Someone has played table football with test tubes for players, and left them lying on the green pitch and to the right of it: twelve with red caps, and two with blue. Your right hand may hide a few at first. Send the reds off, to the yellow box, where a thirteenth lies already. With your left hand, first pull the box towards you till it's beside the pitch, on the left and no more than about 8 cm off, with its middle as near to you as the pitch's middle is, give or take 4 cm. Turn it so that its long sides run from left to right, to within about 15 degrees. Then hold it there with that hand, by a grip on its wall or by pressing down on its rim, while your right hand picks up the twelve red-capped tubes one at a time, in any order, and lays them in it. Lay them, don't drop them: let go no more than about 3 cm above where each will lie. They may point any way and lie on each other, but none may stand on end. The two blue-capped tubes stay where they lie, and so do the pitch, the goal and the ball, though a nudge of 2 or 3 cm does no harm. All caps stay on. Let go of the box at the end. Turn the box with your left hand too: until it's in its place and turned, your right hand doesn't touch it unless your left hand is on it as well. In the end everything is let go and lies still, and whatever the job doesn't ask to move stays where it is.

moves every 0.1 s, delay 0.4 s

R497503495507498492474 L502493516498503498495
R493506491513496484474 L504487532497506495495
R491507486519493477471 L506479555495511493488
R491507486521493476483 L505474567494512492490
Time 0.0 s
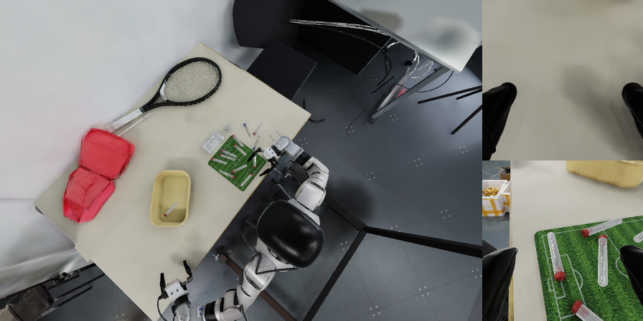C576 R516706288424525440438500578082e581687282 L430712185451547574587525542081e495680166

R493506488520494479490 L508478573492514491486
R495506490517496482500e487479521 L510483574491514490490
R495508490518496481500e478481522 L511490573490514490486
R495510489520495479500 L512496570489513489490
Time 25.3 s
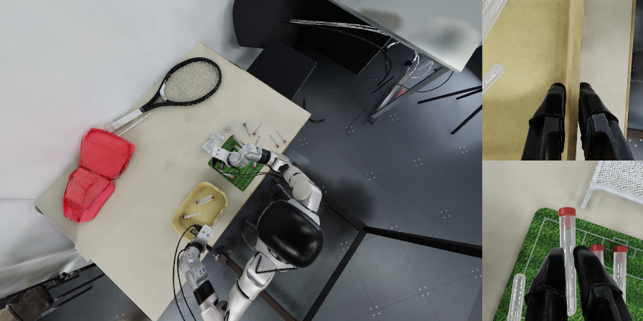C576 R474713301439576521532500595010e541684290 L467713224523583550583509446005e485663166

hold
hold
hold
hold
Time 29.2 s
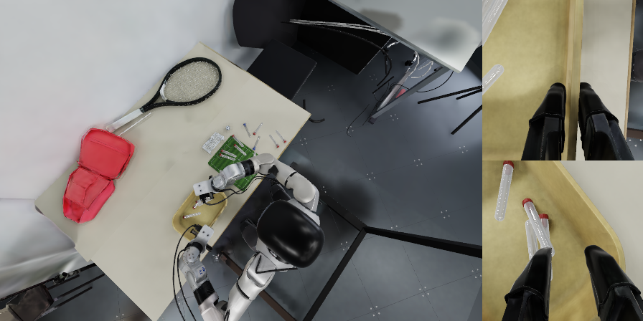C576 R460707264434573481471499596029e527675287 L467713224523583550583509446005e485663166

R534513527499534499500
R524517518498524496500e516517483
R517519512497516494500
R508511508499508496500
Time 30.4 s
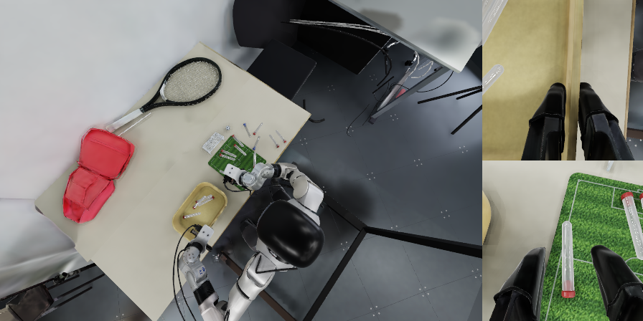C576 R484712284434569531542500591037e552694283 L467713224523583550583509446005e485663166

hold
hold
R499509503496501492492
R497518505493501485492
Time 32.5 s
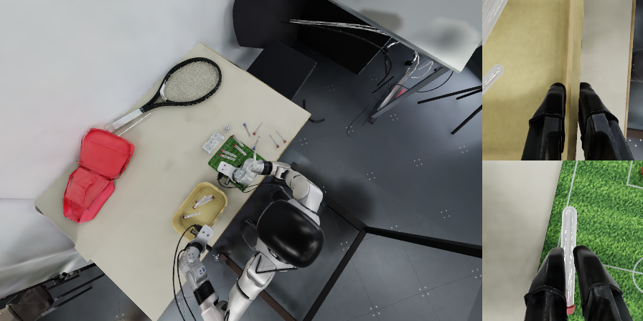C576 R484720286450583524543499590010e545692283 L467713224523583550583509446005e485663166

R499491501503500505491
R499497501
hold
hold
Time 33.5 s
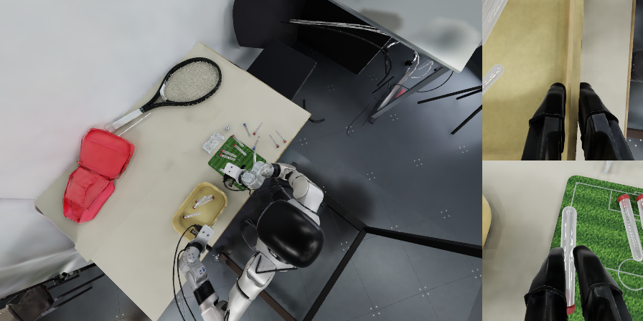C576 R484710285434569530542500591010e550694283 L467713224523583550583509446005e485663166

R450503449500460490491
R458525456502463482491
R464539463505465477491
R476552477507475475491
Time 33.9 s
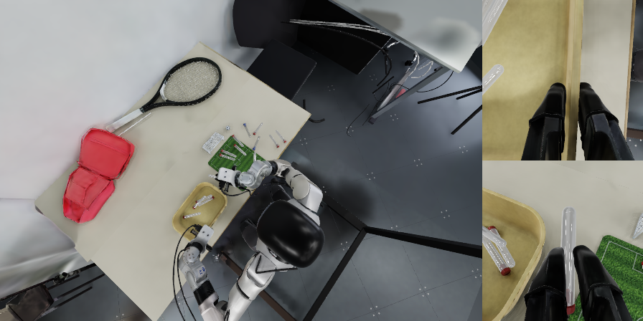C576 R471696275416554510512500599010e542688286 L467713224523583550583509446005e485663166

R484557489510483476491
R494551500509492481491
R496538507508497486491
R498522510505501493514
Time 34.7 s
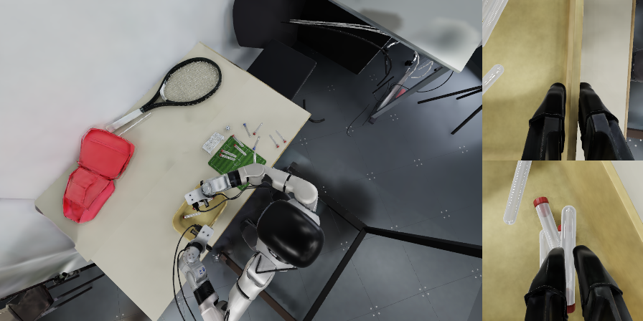C576 R453717255452584473453501588011e515667276 L467713224523583550583509446005e485663166

R501503504
R501503505
R501503505
R501502504
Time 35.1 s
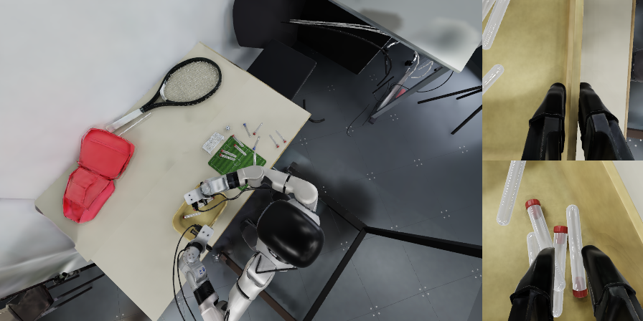C576 R452718255453584473453502588023e514667274 L467713224523583550583509446005e485663166

R501502503
R501502503
R501501502
R499498497
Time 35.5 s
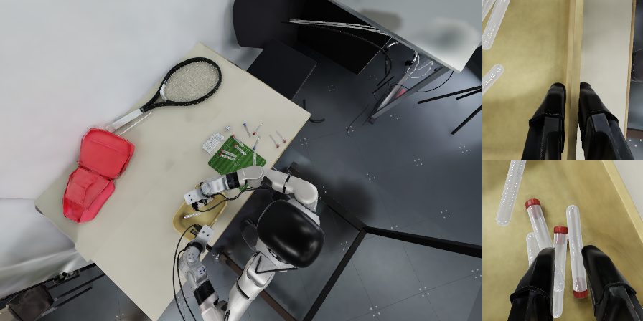C576 R452718255453584473453502588023e514667273 L467713224523583550583509446005e485663166

R497495495498498502500
R497496496
R498497497
R499498499
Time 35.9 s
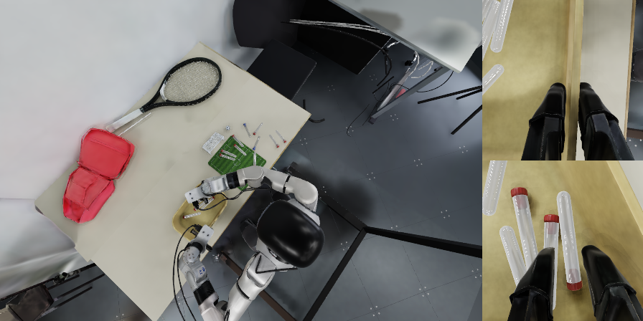C576 R453720257455586477455500589023e514667273 L467713224523583550583509446005e485663166

R499498499
hold
hold
hold
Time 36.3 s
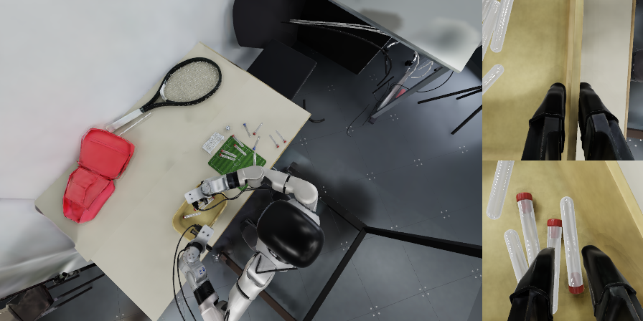C576 R453720256454586476454501589023e514667274 L467713224523583550583509446005e485663166

R505481503498495503500
R510462507496489506500
R530453516494476507505
R546455519494465505505
R559473528497460502508
R564489530500458499506
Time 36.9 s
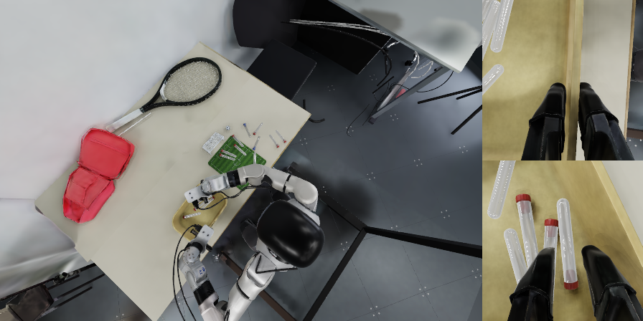C576 R453718257453585475453500588023e514667275 L467713224523583550583509446005e485663166

R565500535502462499508
R564506538504465498506
R561509539505471498505
R557511539506476499500
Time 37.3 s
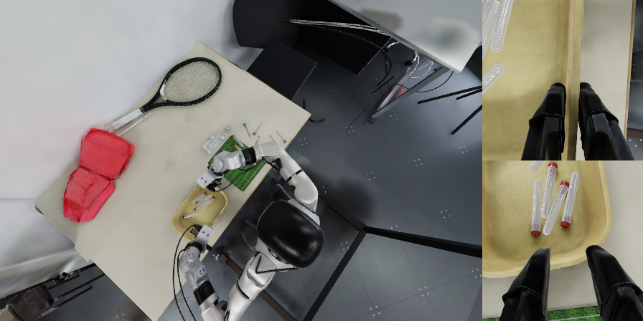C576 R469702270461580453424501565031e530659295 L467713224523583550583509446005e485663166

R553515540507482499500
R550517538507485499500
R547518537508489499500
R545518537508491500500
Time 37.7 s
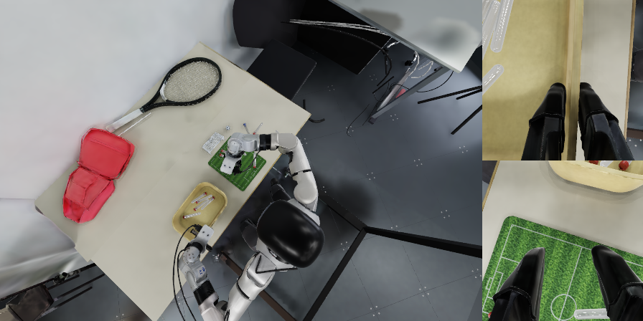C576 R492703284483582446405502532039e544657302 L467713224523583550583509446005e485663166

R536515529506493500500
R528512523505495500500
R516506513503498500500
R508503507
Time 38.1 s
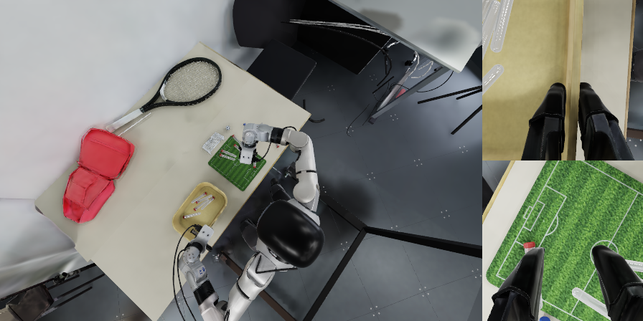C576 R508709296493587450401501517039e553658303 L467713224523583550583509446005e485663166

R504502503
R503502503
R503502503
R503502503
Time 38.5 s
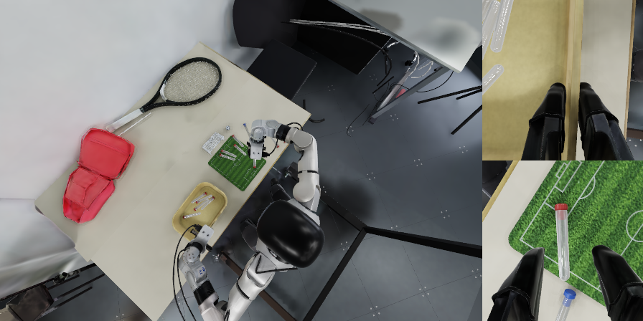C576 R518713303496590456400500508039e558659303 L467713224523583550583509446005e485663166

R502501502
hold
hold
hold
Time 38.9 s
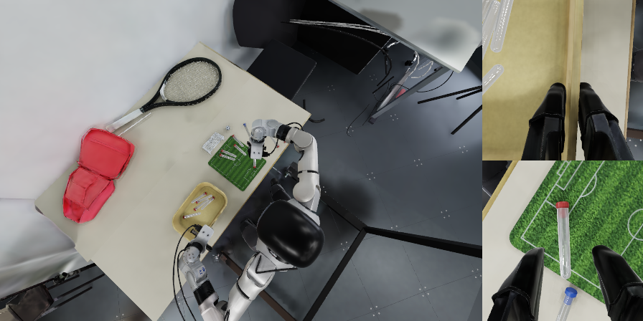C576 R518713304496590456400500509039e558659303 L467713224523583550583509446005e485663166

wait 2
R499508496500497500490
R499517492500494500490
R499523491500495499494
R500524491
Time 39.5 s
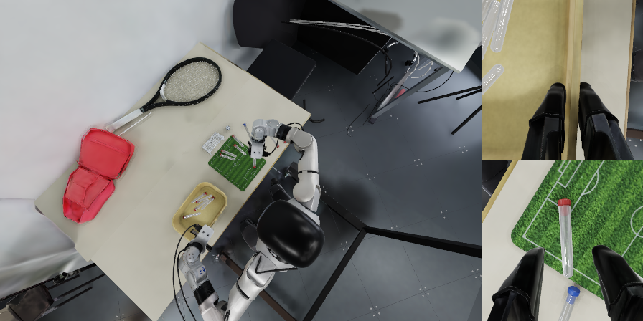C576 R519713304496590456400500509039e558659303 L467713224523583550583509446005e485663166

R500517495
R500512497
R500506498501499500491
R501504498500499500491
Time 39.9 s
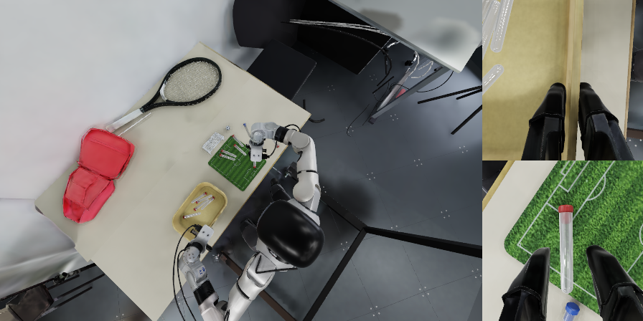C576 R518718302498589455400501505030e557661303 L467713224523583550583509446005e485663166

R501502498500499500474
R501501499500500499478e497495501
R500501499500499500491e497495501
R501501499500500499491
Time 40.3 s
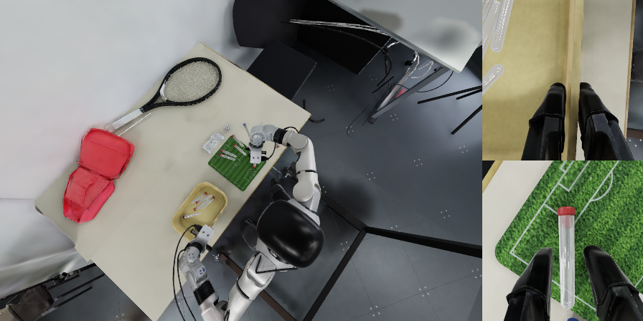C576 R518722301498590456400500505024e556663303 L467713224523583550583509446005e485663166

R501495500499500500491
R501489501
R500480503
R497473504
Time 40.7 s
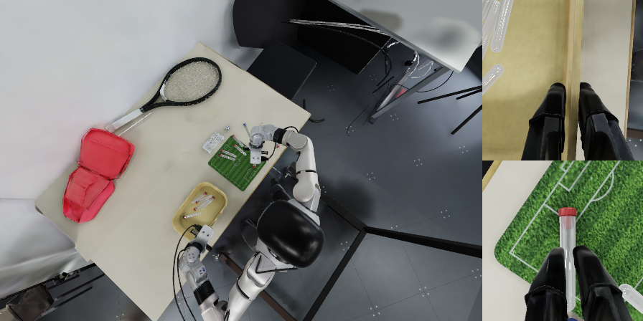C576 R518722301498590456400501505010e555662303 L467713224523583550583509446005e485663166

R496474504
R497478503
R497487501
R497493500
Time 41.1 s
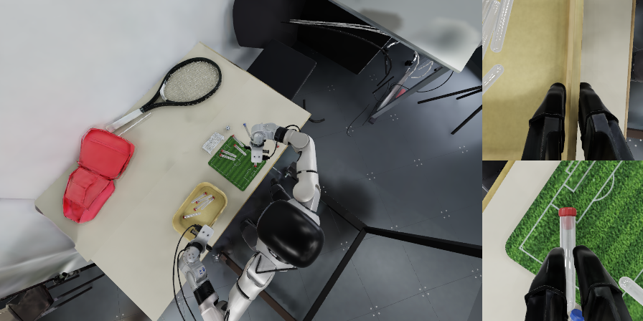C576 R519718302499590456400501505010e557660303 L467713224523583550583509446005e485663166

R497497500
R497497500
R497497501
R499498500
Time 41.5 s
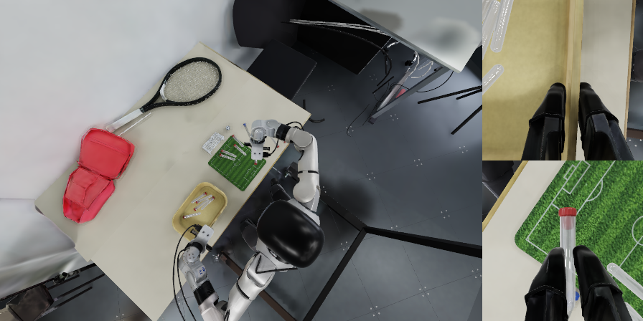C576 R519712303499590455400501505010e557657303 L467713224523583550583509446005e485663166

hold
hold
hold
hold
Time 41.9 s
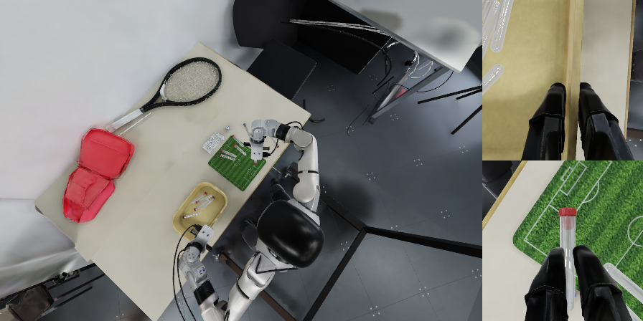C576 R518712303498590455400501505010e557657303 L467713224523583550583509446005e485663166

R483494494498505501491
R467488488497511502491
R448481480494517504491
R438477476493520505491
R432477472493524505491
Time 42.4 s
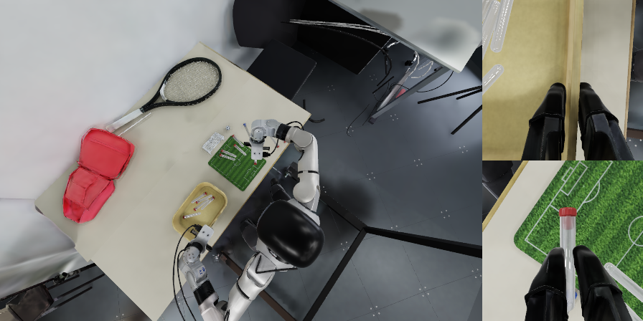C576 R518711303498589455400501506010e557657303 L467713224523583550583509446005e485663166

R432478472494528505491
R435482468495534504491
R439485466496539503491
R450491465498541501491
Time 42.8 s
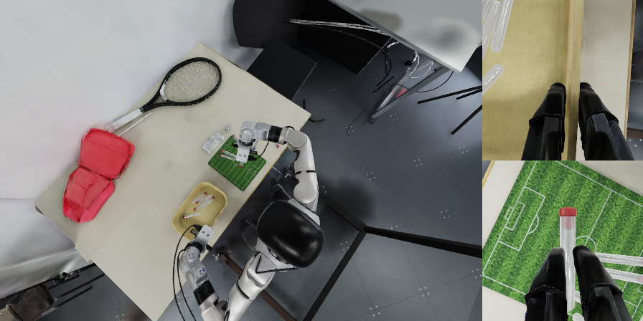C576 R499705296484586452403496525010e550655303 L467713224523583550583509446005e485663166

R459495466498542500491
R469497467498542498491
R475496467498542498491
R483500470497542497491
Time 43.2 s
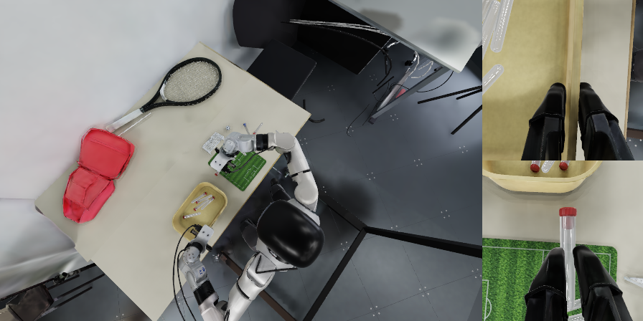C576 R476699285460582459422493562010e538654300 L467713224523583550583509446005e485663166

R487502471497542497491
R489510472496541495491
R489518473495540494491
R490531481496534493491e488527458
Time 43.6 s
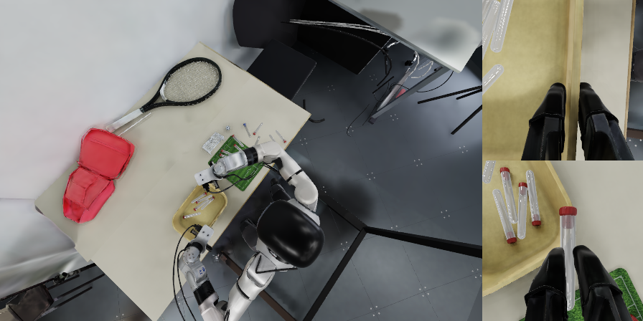C576 R463699272446582483462494592010e526659292 L467713224523583550583509446005e485663166

R492540486497528492491e491520461
R493536496500518493491
R494527503502511495491
R496516501502504498514
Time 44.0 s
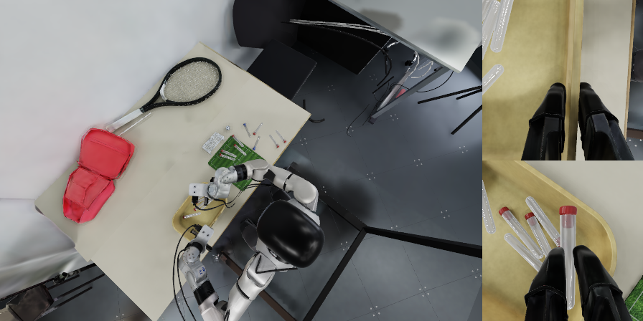C576 R459705261449586504508500600010e518671279 L467713224523583550583509446005e485663166

R497508498502500500514
R497501497501499502511
R498499496501498502500
R498498495501498502500
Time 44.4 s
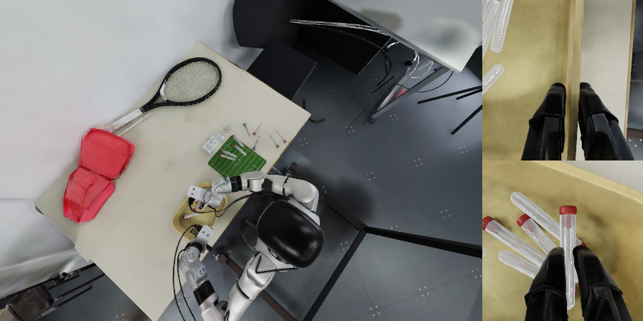C576 R458718259460591512530501595011e516675270 L467713224523583550583509446005e485663166

R498498495501498502500
R498498495501498502500
R498498496
R499499498
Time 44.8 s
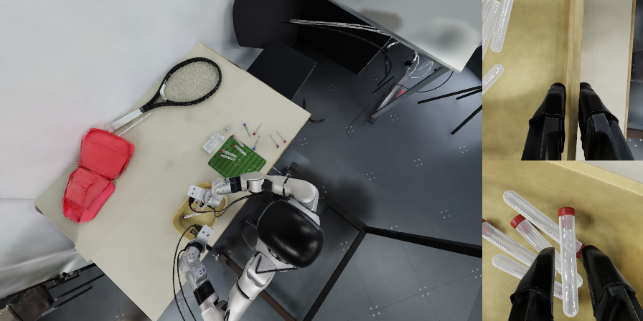C576 R458719259460591512531501595023e515675270 L467713224523583550583509446005e485663166

hold
hold
hold
hold
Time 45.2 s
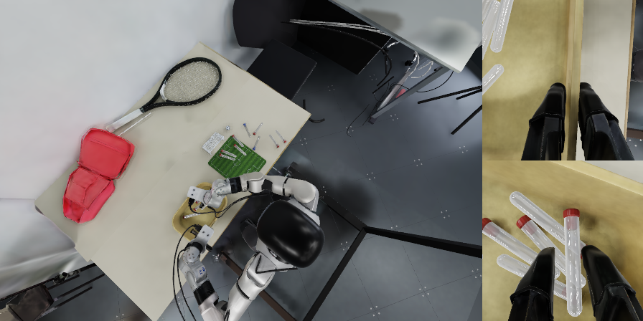C576 R457719258459590512530501595023e515675269 L467713224523583550583509446005e485663166

R501482503502501506500
R502463506504502512500
R507445520505500519500
R511438534506499523500
R521453551505497520509e531514535
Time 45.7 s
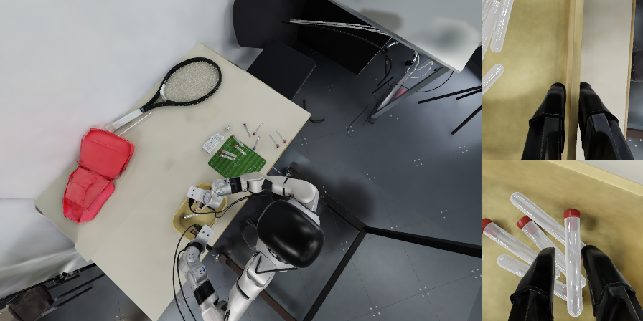C576 R457718258458590513530500595023e516676270 L467713224523583550583509446005e485663166

R527470557503496516509e538512536
R535486563503501511510
R539493558502504509506
R543502551500510505506
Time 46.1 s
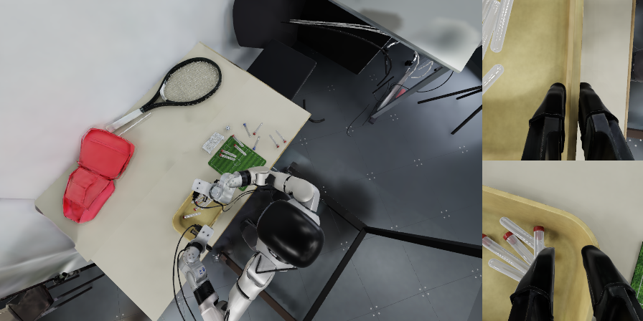C576 R461703268441578521532499595025e523680278 L467713224523583550583509446005e485663166

R545506548499514503500
R545512542498517500500
R545516540498519498500
R543519536497519497500
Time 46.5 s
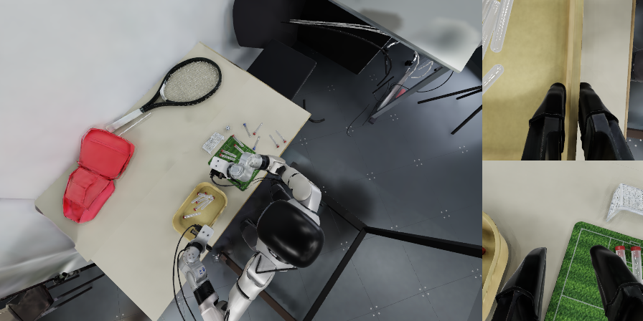C576 R475700290434570527536498593037e539685288 L467713224523583550583509446005e485663166

R541520535496519496500e534501499
R532516529497515497500e525499500
R523512523498512497500
R513506514499507499500
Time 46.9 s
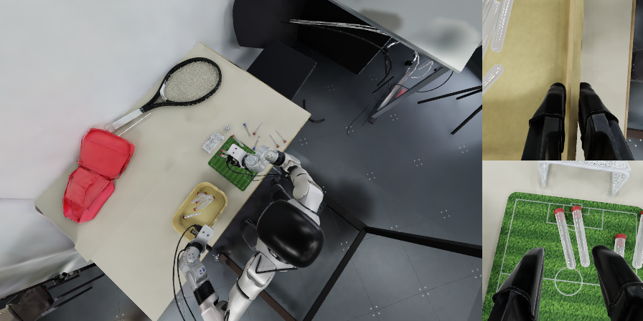C576 R492707304442573537554500584039e555689290 L467713224523583550583509446005e485663166

R508502509500504499500
R505500506
R504500505
R504500505
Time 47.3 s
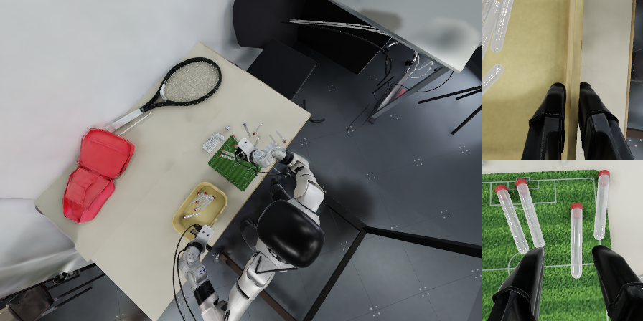C576 R501712311451576542566501575039e563689289 L467713224523583550583509446005e485663166

R504500505
R503501503
R502501502
hold
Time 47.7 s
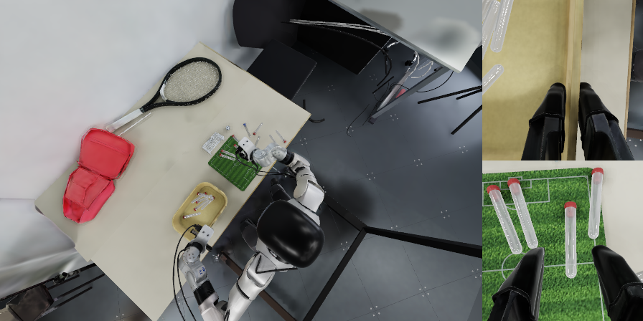C576 R502713312452576543568501574039e563689289 L467713224523583550583509446005e485663166

hold
hold
hold
R498509502495500494491
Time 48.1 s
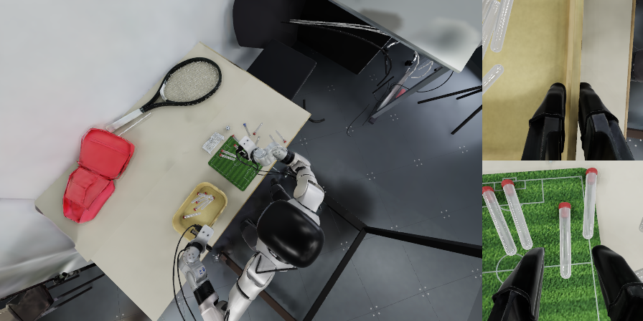C576 R503713313453576544568500573039e563689289 L467713224523583550583509446005e485663166

R495518504489500488491
R495525502487500486494
R498528500487500486500
R500522499491499490500
R498514498494498494500
R499508498498499497491e492503497
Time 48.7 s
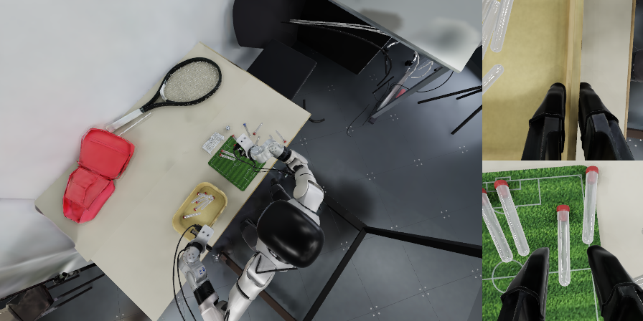C576 R502715315459582539569500572031e560687291 L467713224523583550583509446005e485663166

R498503498499499499491e493504496
R497499499500499500474
R498499499500499500478
R498499499500499500491
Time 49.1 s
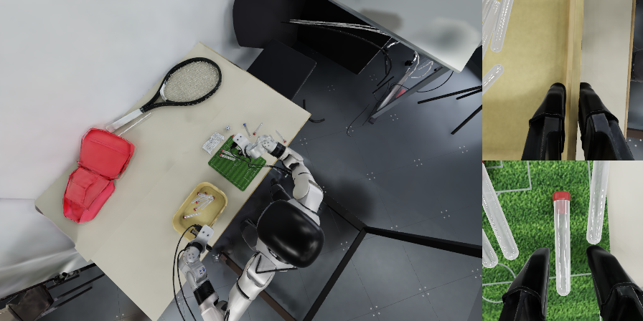C576 R502722316468590530569500572028e555685293 L467713224523583550583509446005e485663166

R498498499500499501491
R499493498501499502491
R499487498503500503491
R500479496507500508491
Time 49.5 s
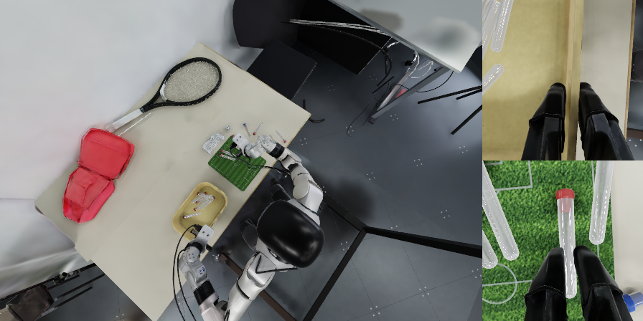C576 R502723316469590529569500572010e554686292 L467713224523583550583509446005e485663166

R501473496510500513491
R500472496511499515491
R498473498511499514491
R498483500508500509491
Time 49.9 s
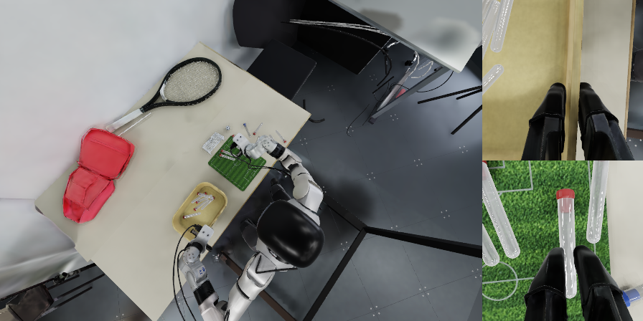C576 R502720316467589532569499572010e555687292 L467713224523583550583509446005e485663166

R498491500504500505491
R499497500
hold
hold
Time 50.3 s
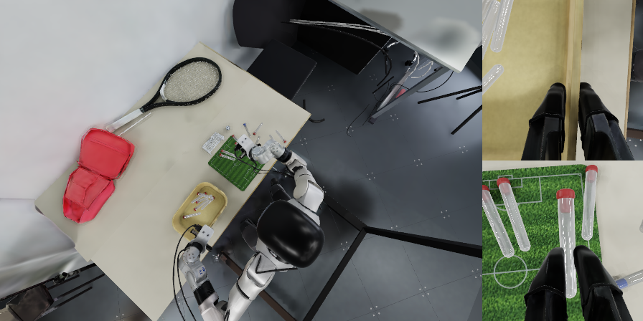C576 R503713314456580541569500573010e560689289 L467713224523583550583509446005e485663166

hold
R487493488501493501491
R474487477502486503491
R458480462501476504491
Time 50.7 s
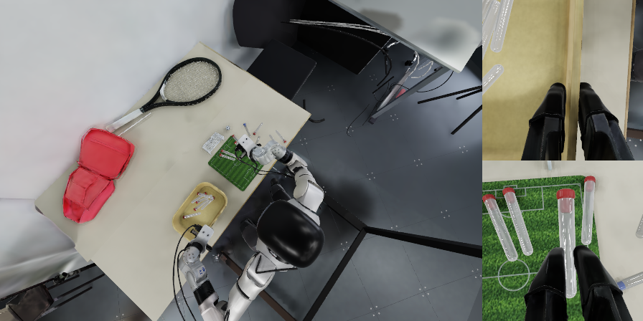C576 R502711314453577544569500573010e560690289 L467713224523583550583509446005e485663166

R450478453501470505491
R447482445499466503491
R450487443499465500491e461478507
R454494441500465496491e459472505
R457499439500464494491
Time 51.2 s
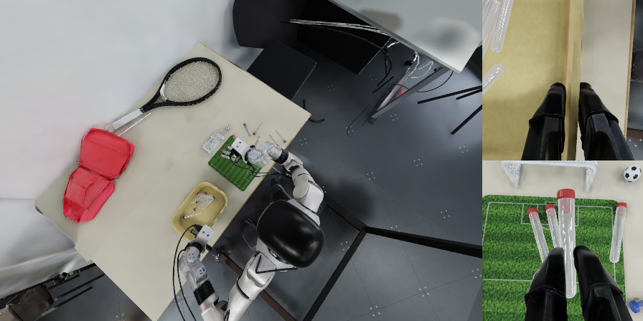C576 R491704307441572537554501584010e554688290 L467713224523583550583509446005e485663166

R462506436501465491491
R466510436503466489491
R474523443505470486491
R479533451507474485491
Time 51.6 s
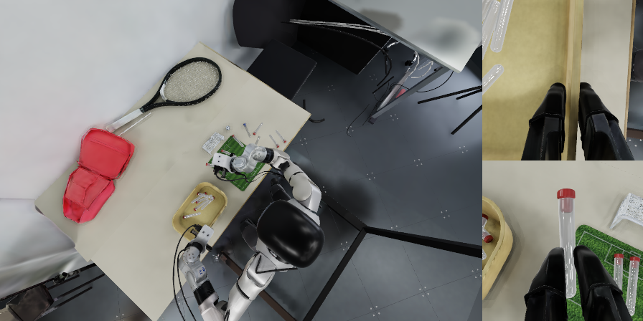C576 R472697286429570507513503599010e539679292 L467713224523583550583509446005e485663166

R486544467509481484491
R489549480510486485491
R493542497509493488491
R495533504508496492491
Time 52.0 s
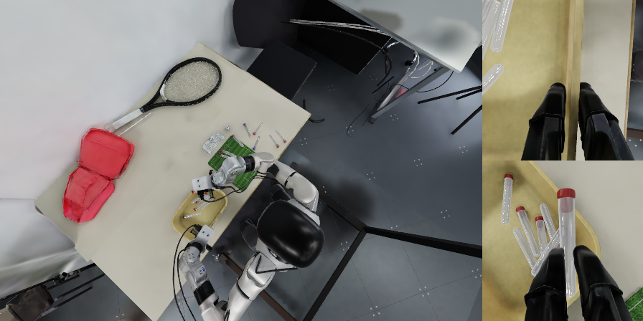C576 R459700262441578479470503595010e522669286 L467713224523583550583509446005e485663166

R497518509505499496514
R497509508503500499514
R497501506502501500510
R498500503
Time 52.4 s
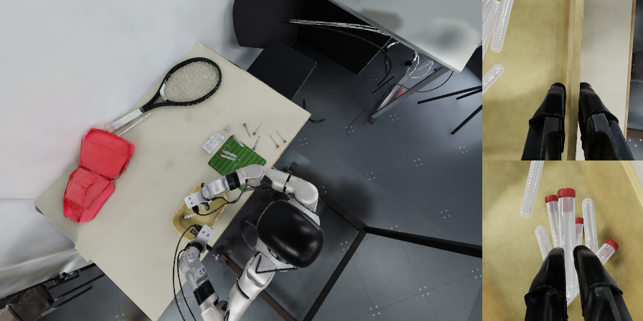C576 R456715252460588476454503589010e513664274 L467713224523583550583509446005e485663166

R498499503
R498498503
R498498503
R498497502
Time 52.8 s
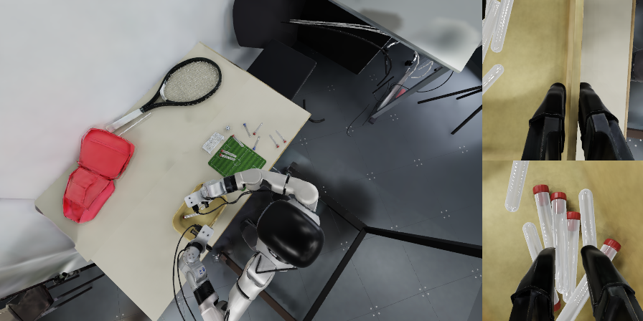C576 R456719253463590477454503589022e512664270 L467713224523583550583509446005e485663166

R498498502
hold
hold
hold
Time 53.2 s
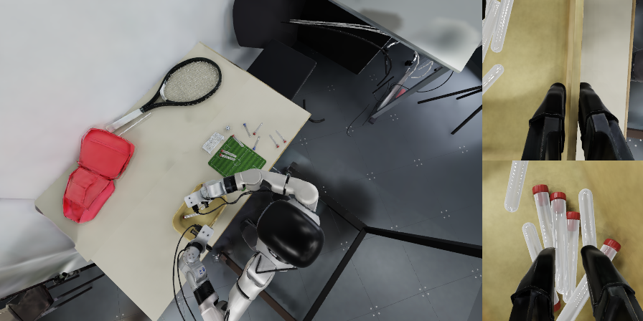C576 R455719253463590478454503589022e512664270 L467713224523583550583509446005e485663166

hold
hold
R502483505498505504500
R505466509497509508500
